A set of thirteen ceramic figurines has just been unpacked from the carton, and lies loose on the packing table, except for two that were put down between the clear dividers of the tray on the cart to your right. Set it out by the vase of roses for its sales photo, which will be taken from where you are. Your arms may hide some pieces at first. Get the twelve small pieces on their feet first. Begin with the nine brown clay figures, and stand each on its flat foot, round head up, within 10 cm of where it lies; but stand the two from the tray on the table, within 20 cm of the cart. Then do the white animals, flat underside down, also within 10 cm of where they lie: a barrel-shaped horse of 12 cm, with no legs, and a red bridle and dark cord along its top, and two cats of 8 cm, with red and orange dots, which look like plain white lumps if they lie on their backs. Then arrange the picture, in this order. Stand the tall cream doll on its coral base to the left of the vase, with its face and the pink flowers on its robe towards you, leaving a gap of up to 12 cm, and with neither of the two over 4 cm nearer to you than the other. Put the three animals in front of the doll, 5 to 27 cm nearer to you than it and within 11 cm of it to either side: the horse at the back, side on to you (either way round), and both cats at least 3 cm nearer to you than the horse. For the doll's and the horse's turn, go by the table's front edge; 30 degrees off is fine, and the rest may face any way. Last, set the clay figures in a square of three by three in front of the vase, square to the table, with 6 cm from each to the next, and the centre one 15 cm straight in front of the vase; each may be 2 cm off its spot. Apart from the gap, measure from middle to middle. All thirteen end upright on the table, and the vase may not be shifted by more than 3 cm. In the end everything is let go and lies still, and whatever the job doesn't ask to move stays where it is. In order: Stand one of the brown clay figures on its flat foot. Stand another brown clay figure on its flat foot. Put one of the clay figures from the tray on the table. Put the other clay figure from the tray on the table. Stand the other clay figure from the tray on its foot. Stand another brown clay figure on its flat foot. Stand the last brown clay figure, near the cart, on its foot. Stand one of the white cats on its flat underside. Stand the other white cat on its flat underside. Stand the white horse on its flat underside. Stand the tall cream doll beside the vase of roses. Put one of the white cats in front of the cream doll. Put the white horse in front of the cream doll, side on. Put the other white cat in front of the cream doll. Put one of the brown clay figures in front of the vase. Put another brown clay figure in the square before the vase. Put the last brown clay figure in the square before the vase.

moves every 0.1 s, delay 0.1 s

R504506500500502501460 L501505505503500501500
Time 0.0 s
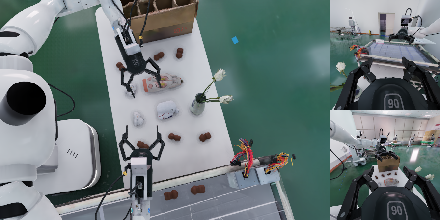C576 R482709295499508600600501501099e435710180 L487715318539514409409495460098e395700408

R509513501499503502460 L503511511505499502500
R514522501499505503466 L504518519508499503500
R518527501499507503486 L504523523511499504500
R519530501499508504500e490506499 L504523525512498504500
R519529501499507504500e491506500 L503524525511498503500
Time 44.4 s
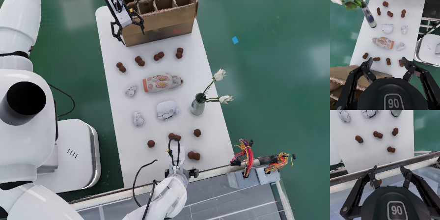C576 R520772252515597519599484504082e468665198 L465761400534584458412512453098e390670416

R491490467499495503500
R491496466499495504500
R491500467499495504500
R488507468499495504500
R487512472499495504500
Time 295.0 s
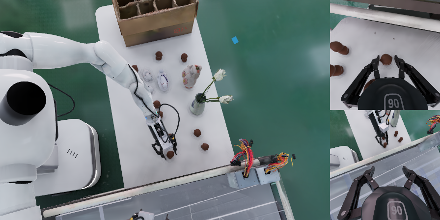C576 R493749217520586548598487483095e424668163 L509824271534570437412500452044e436719363

L500500500500500500460
L500500501500500500460
L500500501500500500460
L500500500500500500460
L500496501
L500493501
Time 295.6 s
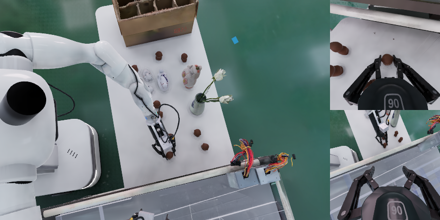C576 R493749217520586548598487483095e424668163 L508823271534570437412499452040e437718364

L501487500
L502483500
L502488500
L501496501
L499501501
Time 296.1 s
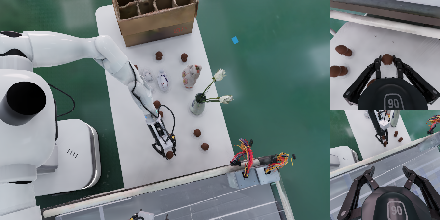C576 R493749217520586548598487483095e424668163 L509818271534570437412500452040e439714367

hold
hold
hold
hold
L506494504500498500490
L511490509499497500490
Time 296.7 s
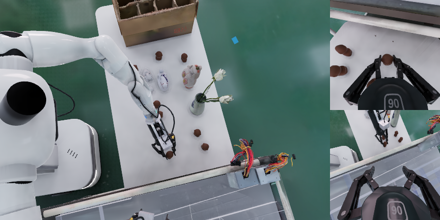C576 R493749217520586548598487483095e424668163 L509818271534570437413499451040e439714368

L518486516499497498490
L520486521498495498490
L521487523498495498490
L520488524498494499490
L517492527499494499490
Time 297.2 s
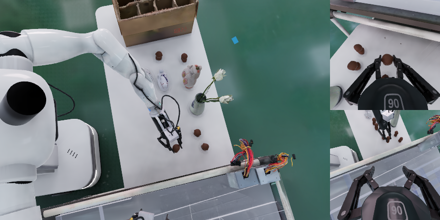C576 R493749217520586548598487483095e424668163 L519811281541567439417500444040e437712374

L516493529500494499490
L513495530500494499490
L510498531500495500490
L508501533500495500490
L506502533500495501490
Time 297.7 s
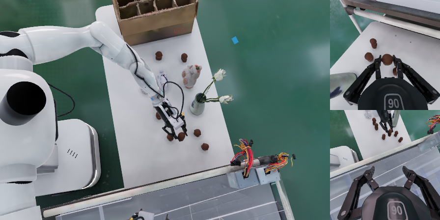C576 R493749217520586548598487483095e424668163 L525809297548566443423501436040e433711380

L502505534501494501490
L502505533501494501490
L499507532501495500490
L500507533500495501490
L499508533501495501490
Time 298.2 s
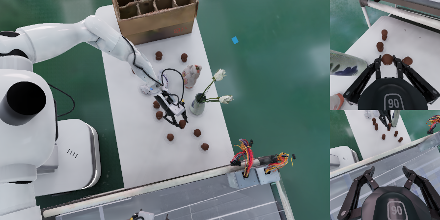C576 R493749217520586548598487483095e424668163 L525812313552568448429501430040e428711385

L499508532501494501490
L498511530501494501490
L499510525500495500490
L500508520500496500490
L498510513500497501490
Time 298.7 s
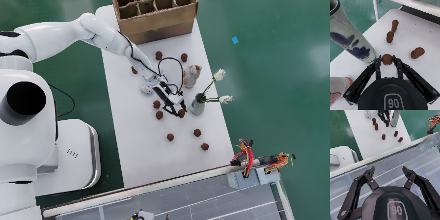C576 R493749217520586548598487483095e424668163 L525817327556569454436501423040e423713388

L499511508
L499511504500498501490
L499508501
L499507502
L499507502
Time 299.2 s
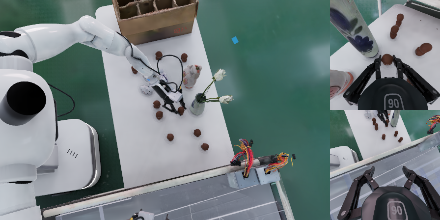C576 R493749217520586548598487483095e424668163 L524821331556570456438501422040e422715386

L500506500
L500506498
L500506498
L499504498
L498503498
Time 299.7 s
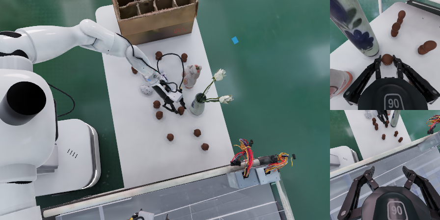C576 R493749217520586548598487483095e424668163 L525823331557569456438500422040e422718384

L497503498
L497503498
L497503498
L497503498
L497503499
L497503499
L497503499
L497502499500500500515
L497502500500500500515
L497503500500500500514
L502499502
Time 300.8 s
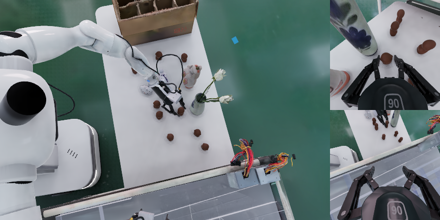C576 R493749217520586548598487483095e424668163 L524825330556570455438500422054e421718384

L503498501
L502498500
hold
L494490505
L487482510
L482481522500498504500
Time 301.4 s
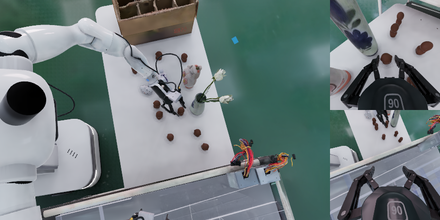C576 R493749217520586548598487483095e424668163 L522820332557569455438499421055e420715388

L482480528498496508500
L488484533499494509500
L490490533499492511500
L492493532500492510500
L493494533500491509500
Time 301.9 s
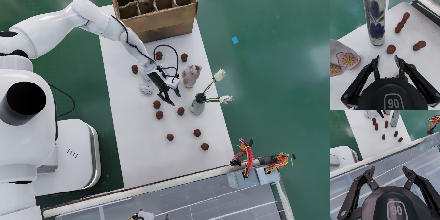C576 R493749217520586548598487483095e424668163 L516813347550576459451486414055e420701399

L492496533501490508500
L493496533502489507500
L495495534503488506500
L496495535503488506500
L497496535503488505500
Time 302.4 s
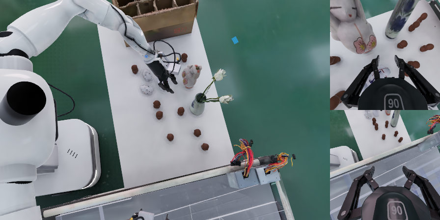C576 R493749217520586548598487483095e424668163 L513810363547583471474482405055e422689403

L498497535503488504500
L499499535504488503500
L500499535504488503500
L500500533505489502500
L501501533505488502500
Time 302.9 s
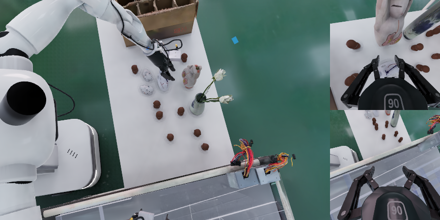C576 R493749217520586548598487483095e424668163 L513809381547588488501485401055e425680403

L503503532505489502500e509494495
L507503532505488501500e509500494
L510505532505486500500
L512506529506487500500
L508503518505494500500
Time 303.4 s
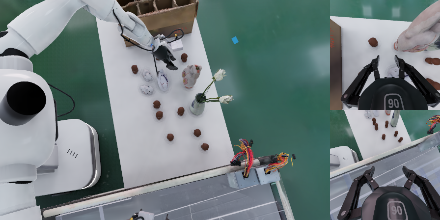C576 R493749217520586548598487483095e424668163 L517811397546588506528492404055e431678400

L507504514504495500500
L509505516503491500500
L510504514504492500500
L508502510503494499500
L506502509502496499500
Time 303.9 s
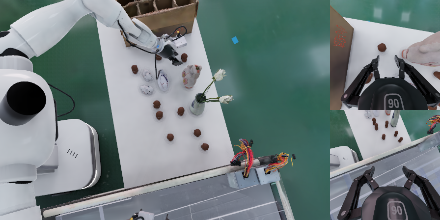C576 R493749217520586548598487483095e424668163 L521813404545588516539497408055e436681395

L505502508502496500500
L505502507502496500500
L505502505502496499500e500511497
L504502506502496499500e498512498
L503502507502496500500
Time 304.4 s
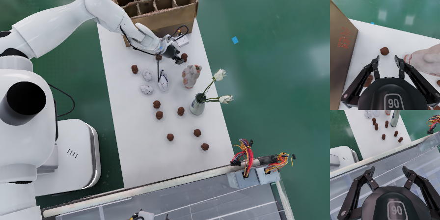C576 R493749217520586548598487483095e424668163 L523814407545586522546499411055e438684393

L502501506
hold
hold
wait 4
L503506502
L506512504
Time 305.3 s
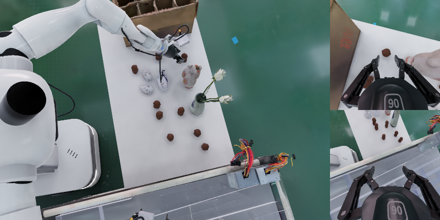C576 R493749217520586548598487483095e424668163 L524815409544586525548501412055e438687391

L507515503
L507513502
L507511501
L506508501
L505506500
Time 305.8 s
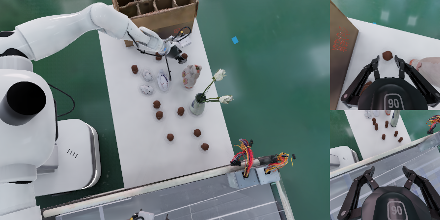C576 R493749217520586548598487483095e424668163 L527821411544586525548501412055e440693386

L504506501
L504506500
L504506500
L505505500
L503503500
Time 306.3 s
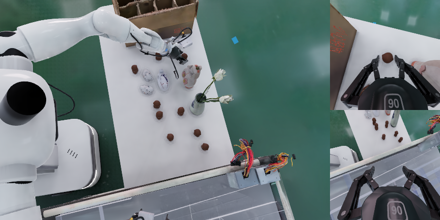C576 R493749217520586548598487483095e424668163 L528824412544586525547501412055e441696383

hold
hold
hold
L501499500500500499460
L501500500500500499460
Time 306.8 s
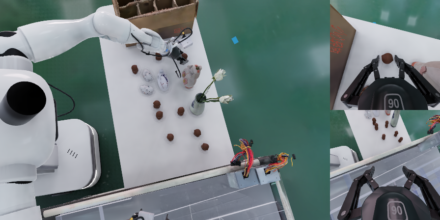C576 R493749217520586548598487483095e424668163 L529824411545586524549500413044e441697382

L499500501500501500460
L499500501500500500463
L500500501500499500463
L500500500500500500463
L500496499
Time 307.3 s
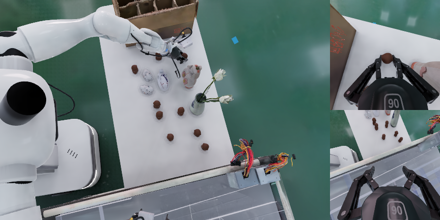C576 R493749217520586548598487483095e424668163 L529824412545586524548500412037e441696383

L500492499
L501486501
L500483502
L500489503
L500496503
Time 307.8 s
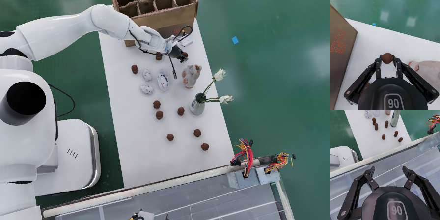C576 R493749217520586548598487483095e424668163 L529819411545586524548499412037e440692386

hold
hold
hold
L496494497500504501490
L493488493499509502490
L489483486498513503490
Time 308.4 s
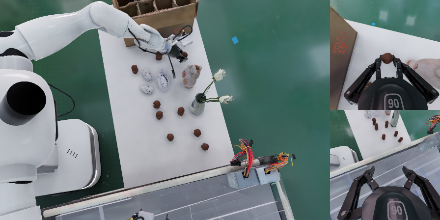C576 R493749217520586548598487483095e424668163 L527817410545587521541500409037e438689389

L485480479496514503490
L484481474496513502490
L483483475496512502490
L483486472497513502490
L485486472497511501490
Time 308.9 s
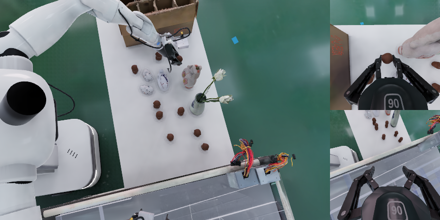C576 R493749217520586548598487483095e424668163 L518808397543590505518497402037e431680399

L487487469497512501490
L488488470497512501490
L491490468497512500490
L494491466498512499490
L499494464498512499490
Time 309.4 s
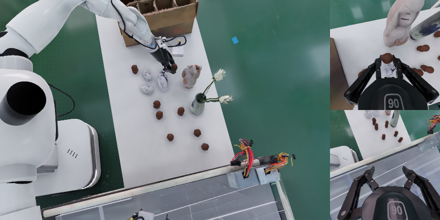C576 R493749217520586548598487483095e424668163 L512804381542590491495493400037e427677403

L503496464498513498490
L506501463498511498490
L506505463499511498490
L509508463499512497490e507517492
L510511466499512497490e507520491
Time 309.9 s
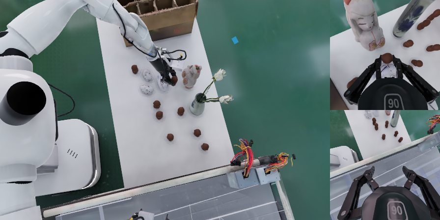C576 R493749217520586548598487483095e424668163 L515805364542589481472492404037e429680400

L508517469500511497490
L508519470501510497490
L508520473501510496490
L509519477501510496490
L505515484501506498490
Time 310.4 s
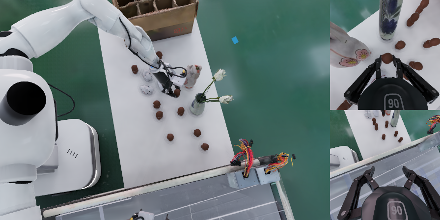C576 R493749217520586548598487483095e424668163 L518815351542587475453497412037e433690395

L504512489501503498490
L504513493501504498490
L501514496501504499490
L502510495
L503507495500501499490
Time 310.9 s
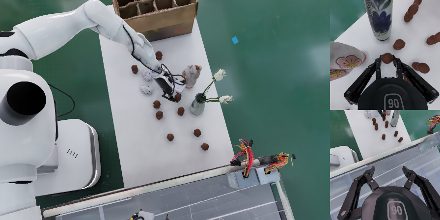C576 R493749217520586548598487483095e424668163 L519821348543587474448500415037e434696391

L502506495
L503503496
L502504498
L502505499
L502506498
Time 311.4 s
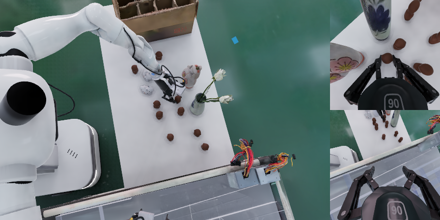C576 R493749217520586548598487483095e424668163 L519824347543586474447500415037e434698390

L502503497
L499502498
L498502499
L497502499
L497502499
L498502498
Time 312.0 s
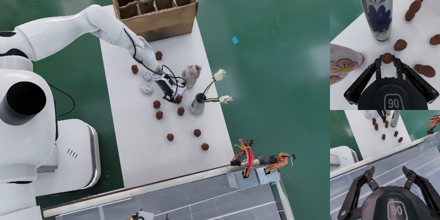C576 R493749217520586548598487483095e424668163 L520824347544586473448500415037e434700389

L498502499
L498502499
L498502499500501500518
L498502499500501500518
L497502500500500501516
L503498500500500500505
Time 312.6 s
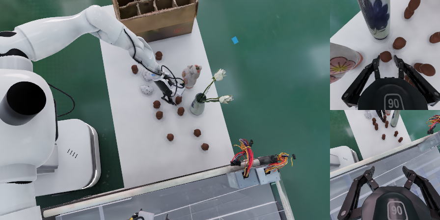C576 R493749217520586548598487483095e424668163 L518826347543586473447500415054e434700389

L503498500
L502498500
L502499500
L496488504
L489478506
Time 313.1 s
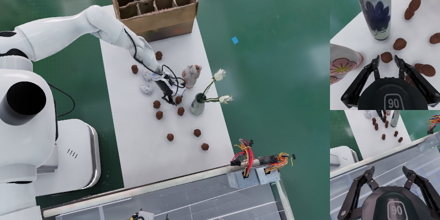C576 R493749217520586548598487483095e424668163 L518824346542586473447499415054e433697391

L487469520500497501500
L485465530500494504500
L489472534501494505500
L491481531501494504500
L491486530500493504500
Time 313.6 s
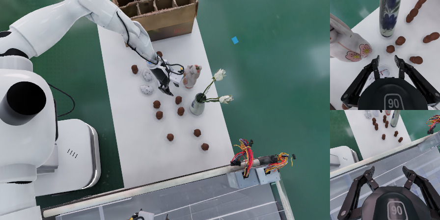C576 R493749217520586548598487483095e424668163 L513809359540588476456496411054e429685400

L492487531500493504500
L492489532500493504500
L492490532501493503500
L490493533501493503500
L488496533502494503500
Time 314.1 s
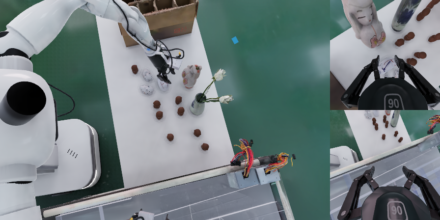C576 R493749217520586548598487483095e424668163 L508804374537591482467494406054e425680404

L487499534502494504500
L487499534502494504500
L486502533502494503500
L486503531502494503500
L484506532502494504500
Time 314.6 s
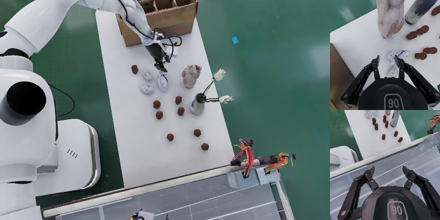C576 R493749217520586548598487483095e424668163 L502804390534593488477496403054e421678406

L483507532502494503500
L483508530501494503500e491506504
L482510529501494503500
L490506518501496502500
L491507514501497502500
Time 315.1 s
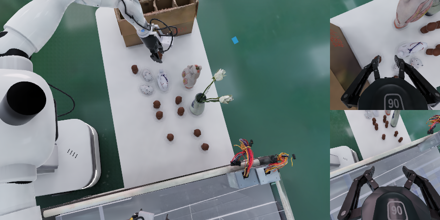C576 R493749217520586548598487483095e424668163 L495808404530595494487497401054e418679408

L491508514501497502500
L490508514501497502500
L492506511
L493505509501499501500
L495504508
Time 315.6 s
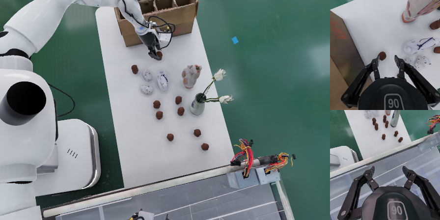C576 R493749217520586548598487483095e424668163 L491811410528596496491499400054e418681408

L496504507501498501500
L495505507
L496505506
L496504506500499500500
L498502504
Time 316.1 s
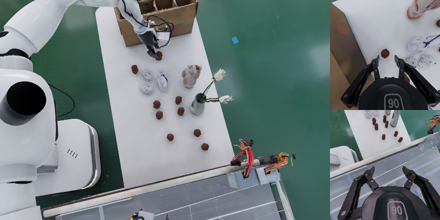C576 R493749217520586548598487483095e424668163 L489813413527596498493499400054e417682408

L499501503
hold
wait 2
L502506500
L503513500
L504517498
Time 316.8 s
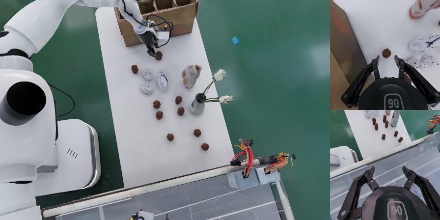C576 R493749217520586548598487483095e424668163 L489816414527596498494500400054e418683407

L505515498
L504512498
L503509498
L503508499
L503507499
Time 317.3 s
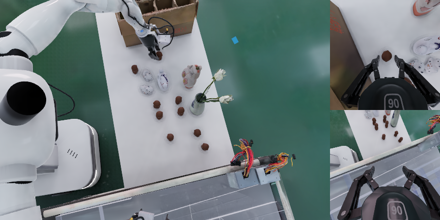C576 R493749217520586548598487483095e424668163 L491821414527596498494500400054e421688404

L502507498
L502507498
L503507498
L502504498
L501501498
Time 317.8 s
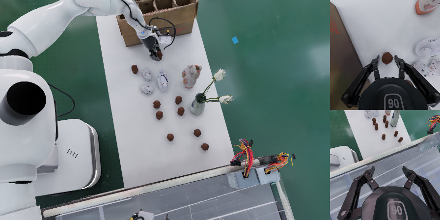C576 R493749217520586548598487483095e424668163 L491825413527596498494500400054e422691402

hold
hold
L501500499500500501460
L501500499500500501460
L501500498500500500460
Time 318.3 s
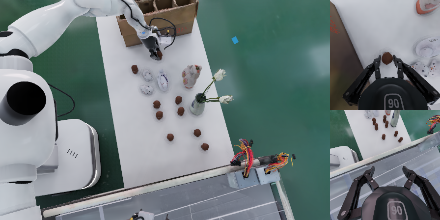C576 R493749217520586548598487483095e424668163 L492825413526596498494500400036e423691402

L500500500500500500464
L499500502500500500464
L498500502500499500464
L500496499
L500493500
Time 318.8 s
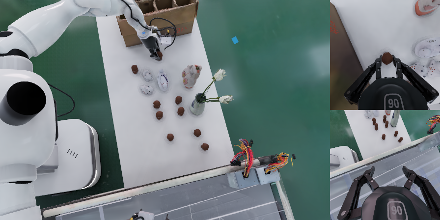C576 R493749217520586548598487483095e424668163 L492824413527596498495499400036e422690402

L500487501
L499484501
L499489502
L499497501
L498500500
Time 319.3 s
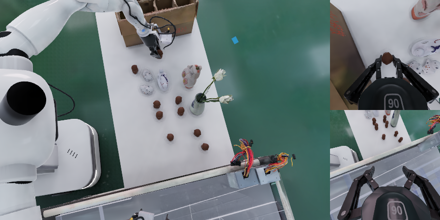C576 R493749217520586548598487483095e424668163 L492819413527596498495499400036e421687404

hold
hold
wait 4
L503490494500502501490
L505480487500504501490
L512471476499506500490
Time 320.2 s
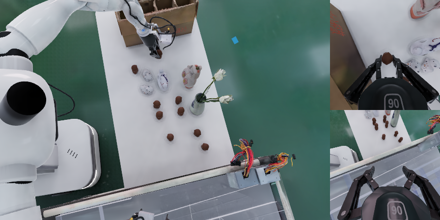C576 R493749217520586548598487483095e424668163 L493815411526596497492499400036e422684404

L512469469499507501490
L512473469499507501490
L511479471499506500490
L508484473500505500490
L509485471500505500490
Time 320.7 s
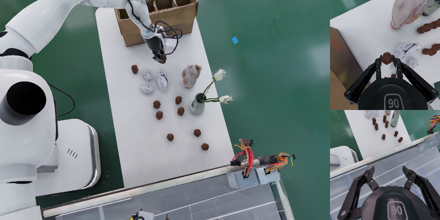C576 R493749217520586548598487483095e424668163 L498802396525597493483498402036e426676404

L509488469499505501490
L509490469499505501490
L508492467499504500490
L507492466500505500490
L507495466500505500490
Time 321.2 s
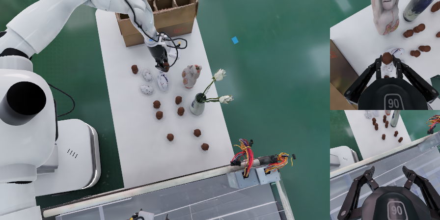C576 R493749217520586548598487483095e424668163 L502797381523597490476496403036e431673400

L508496466499505500490
L506500466499505500490
L505501466500504500490
L504504465500505500490
L505505465500505499490e511508488
